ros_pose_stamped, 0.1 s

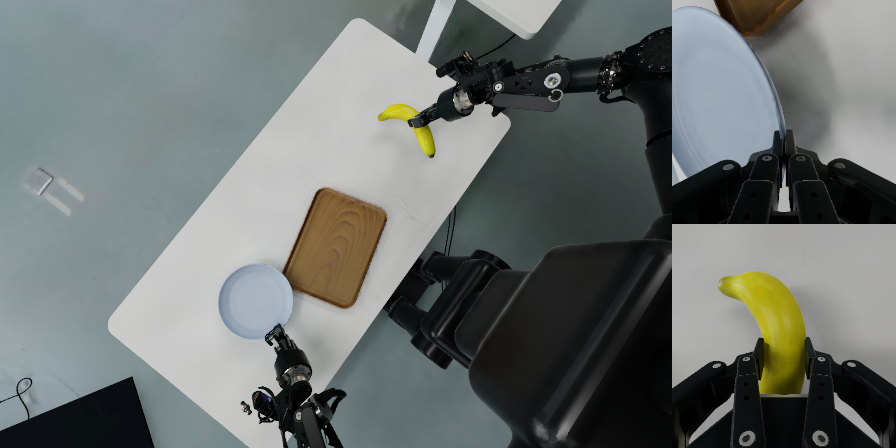R 447 -316 78, 42 16 -89, -22 -94 -27, 39. L 380 360 64, 57 -11 -81, -80 16 -58, 5. Camera 375 137 909, 7 -10 -99, -78 -63 1
right_pose: {position: {x: 0.4473, y: -0.3160, z: 0.0784}, orientation: {x: -0.963, y: 0.139, z: -0.202, w: 0.110}}
right_gripper: {position: 0.0391}
left_pose: {position: {x: 0.3801, y: 0.3602, z: 0.0639}, orientation: {x: -0.604, y: 0.736, z: -0.235, w: 0.195}}
left_gripper: {position: 0.0046}

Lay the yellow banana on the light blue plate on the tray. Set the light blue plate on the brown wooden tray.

right_pose: {position: {x: 0.4428, y: -0.2797, z: 0.0791}, orientation: {x: -0.963, y: 0.137, z: -0.200, w: 0.119}}
right_gripper: {position: 0.0000}
left_pose: {position: {x: 0.3760, y: 0.3270, z: 0.0629}, orientation: {x: -0.547, y: 0.779, z: -0.249, w: 0.178}}
left_gripper: {position: 0.0000}
